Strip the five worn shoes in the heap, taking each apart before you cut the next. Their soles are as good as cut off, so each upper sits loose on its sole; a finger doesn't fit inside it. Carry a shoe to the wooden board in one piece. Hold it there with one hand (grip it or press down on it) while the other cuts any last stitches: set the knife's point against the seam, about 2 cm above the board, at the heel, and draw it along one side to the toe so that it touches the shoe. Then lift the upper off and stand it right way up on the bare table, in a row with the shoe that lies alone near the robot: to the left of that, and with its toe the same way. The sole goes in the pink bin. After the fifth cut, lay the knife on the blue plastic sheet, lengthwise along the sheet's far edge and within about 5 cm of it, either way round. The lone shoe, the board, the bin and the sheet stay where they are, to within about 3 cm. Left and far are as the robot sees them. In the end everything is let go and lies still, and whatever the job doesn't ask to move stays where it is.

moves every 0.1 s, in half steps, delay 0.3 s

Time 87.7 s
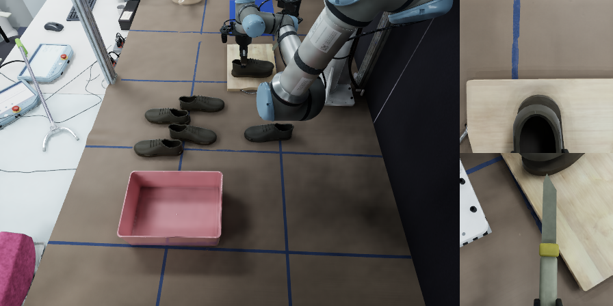C555 R566737596487597478413500549017 L513740542500600499499501600045

L497492506
L497492506
L496494504
L498496504
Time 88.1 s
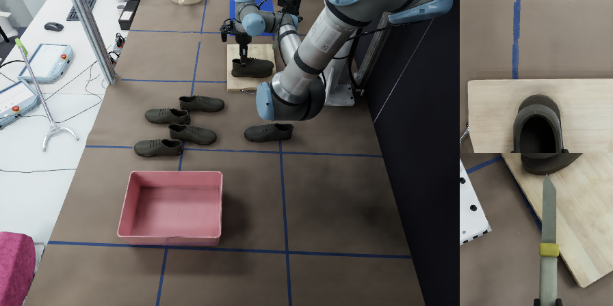C555 R566736596487597478413500549017 L513739542500600500499500600045

hold
hold
hold
hold
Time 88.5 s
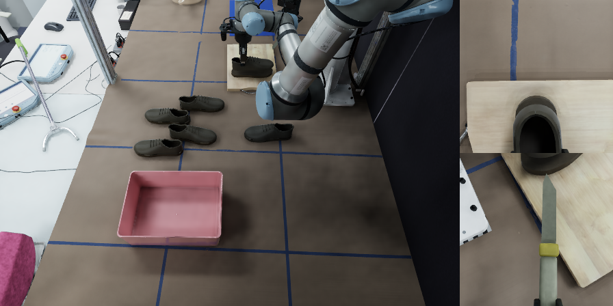C555 R566736596487597478413500549017 L513738543500600500499500600045

hold
L502502496
L501502492500504500490
L503502484500510500490
L505500471500520500490
L507500461500528500490
L507498449498536500490
L511496439498544500490
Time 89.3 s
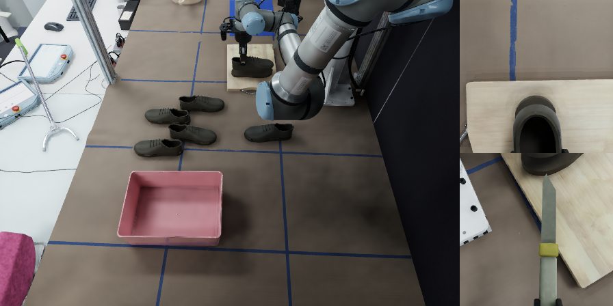C555 R566736596487597478413500549017 L513738542500600500502500600045

L512492429498552500490
L513490419500558500490
L516486410500564500490
L517484402500570500490
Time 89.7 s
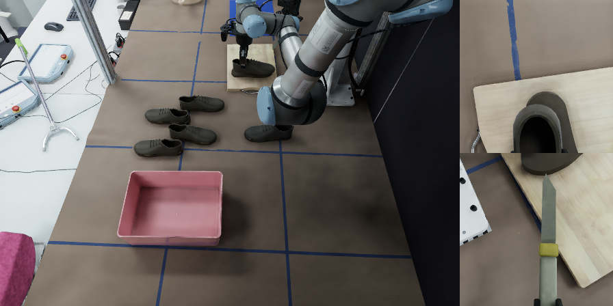C555 R566736596487597478413500549017 L514738536500600500518500598045

L521480396500576500490
L522476390498580500490
L526472385498584500490
L527466381498586500490
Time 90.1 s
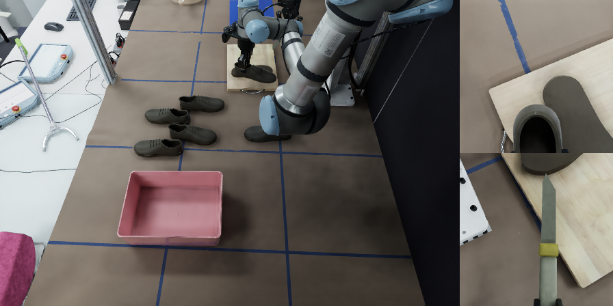C555 R566736596487597478413500549018 L516736526500600500544500590045

L531462379500588500490
L533458379500590498490
L535454376500592498490
L535450378500592500490
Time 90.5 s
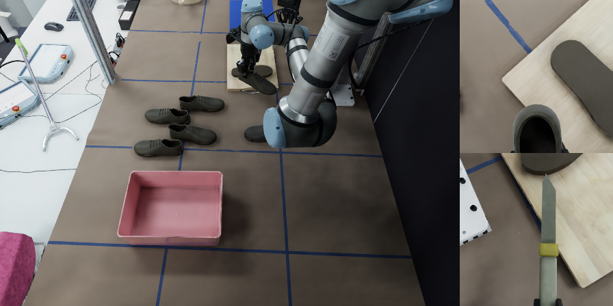C555 R566736596487597478413500549018 L519732512500600500572500569045

L537446378500594500490
L537444380500592500490
L538442384500590500490
L540440388500588500490
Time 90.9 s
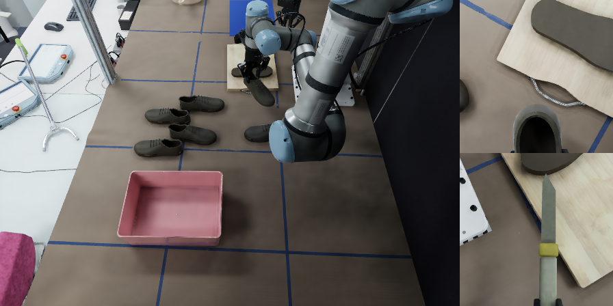C555 R566736596487597478413500549018 L523727498500600500593500537045

L538438392500586500490
L539438398500582500490
L538438404498578500490
L536440410498574500490
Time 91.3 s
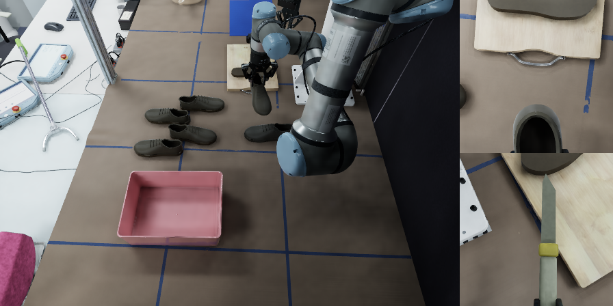C555 R566736596487597478413500549018 L528720484500600500600500500045

L535442419500568500490
L531446425500562500490
L530450433500556500490
L525456444500550500490
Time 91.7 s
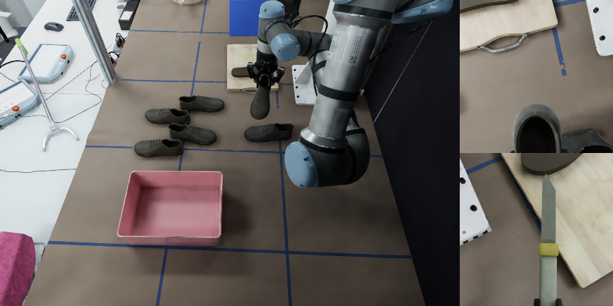C555 R566736596487597478413500549018 L532712473500600500595500468045

L522462452500542500490
L517470462500532500490
L514478473500522500490
L508486481500514500490
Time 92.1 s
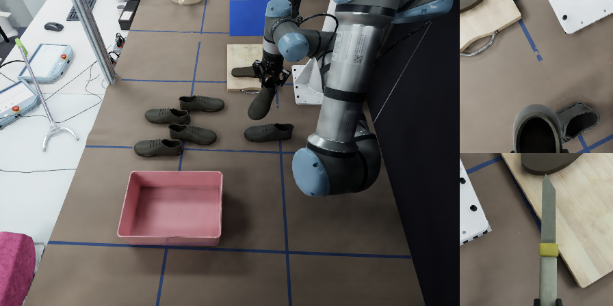C555 R566736596487597478413500549018 L536707466500600500585500447045

L505492488500508500490
L503496492
L502498496
hold
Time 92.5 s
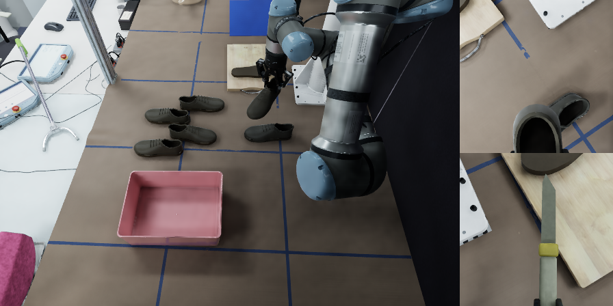C555 R566736596487597478413500549018 L537704463500600500580500440045

hold
hold
L500506496498504500490
L501522490498514500490
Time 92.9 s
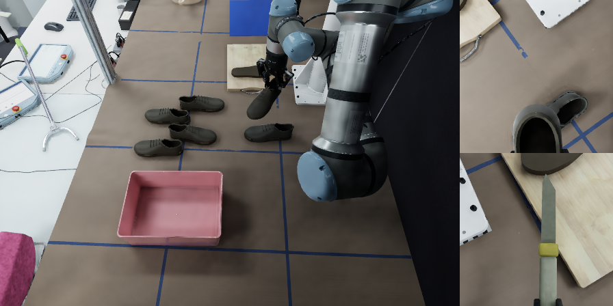C555 R566736596487597478413500549018 L538704462500600500579500439045

L506546477498530500490
L511574461498548500490
L517600440500564500490
L523620420500580500490
L531632399500590500490
L538634382500596500490
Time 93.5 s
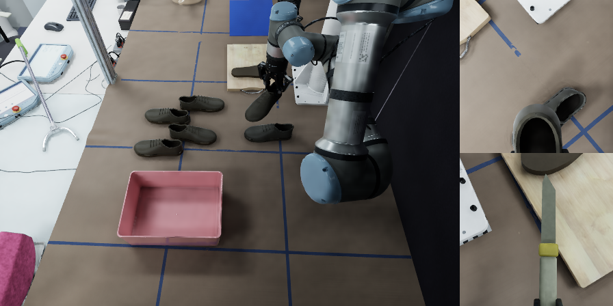C555 R566736596487597478413500549017 L538709459500600500570500428045

L542628370498598500490
L544616364498594500490
L542598368498586500490
L538578382500574500490
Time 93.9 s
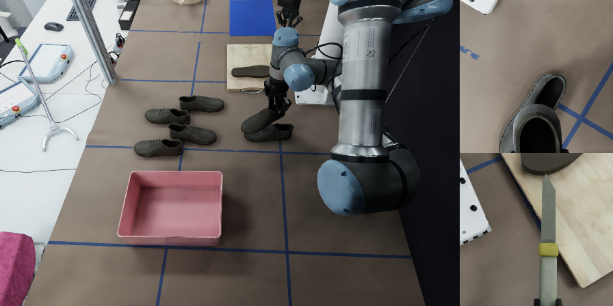C555 R566736596487597478413500549017 L542725448500600500539500408045

L528556407500556500490
L519536438500536500490
L511522463500520500490
L506514479500510500490
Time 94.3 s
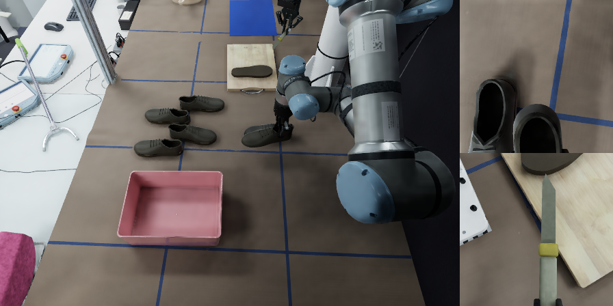C555 R566736596487597478413500549018 L547736433500600500505500400045

L503508490
L503506494
L502506496
L502504498
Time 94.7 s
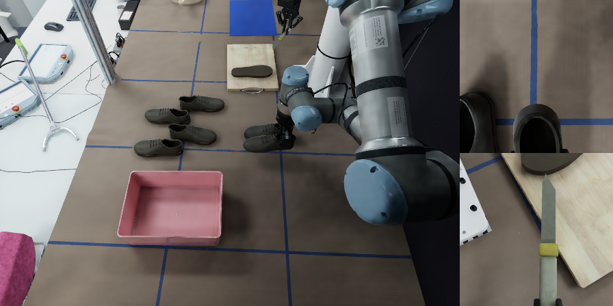C555 R566736596487597478413500549017 L548738428500600500496500400045

hold
hold
hold
hold
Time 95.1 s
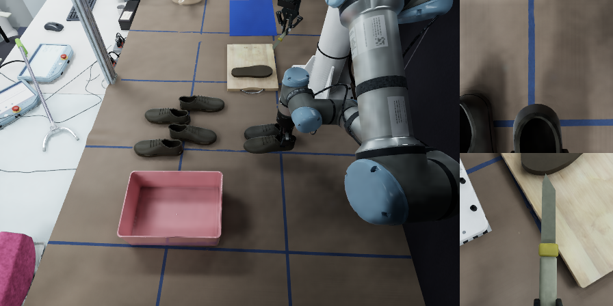C555 R566736596487597478413500549017 L548739428500600500496500400045

hold
L500512500
L500524500
L500534500
L498538502
L498542504
L498546504
L500548504
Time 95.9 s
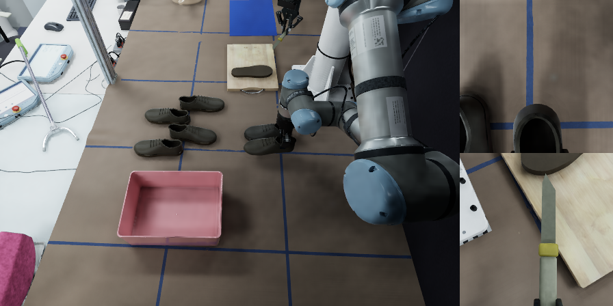C555 R566736596487597478413500549017 L548742427500600500496500400045

L500548504
L500548504
L500548502
L498542502
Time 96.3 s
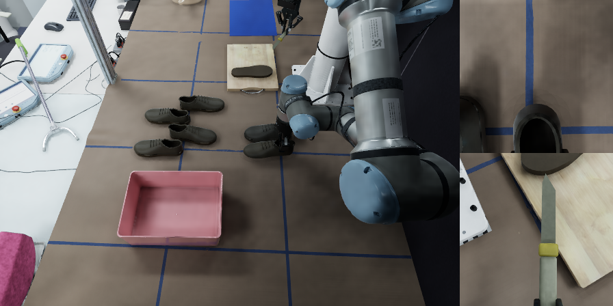C555 R566736596487597478413500549017 L548747428500600500496500400044

L498536502
L498526504
L500520504
L500512504
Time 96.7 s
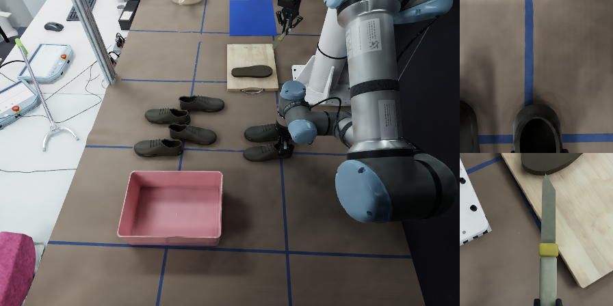C555 R566736596487597478413500549017 L548753427500600500496500400044

L500508504
L500504504500500500514
L500502504500500500513
L500496504500500500513
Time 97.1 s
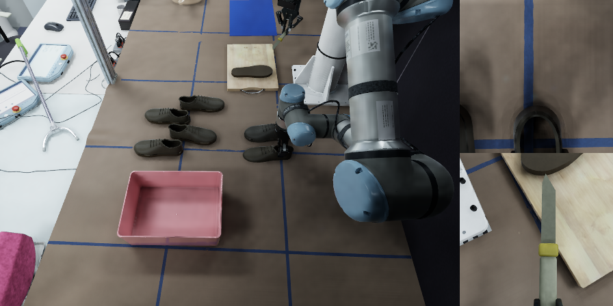C555 R566736596487597478413500549017 L548755427500600500496500400044

L500492502500500500513
L500480502500500500513
L500468504
L500458502
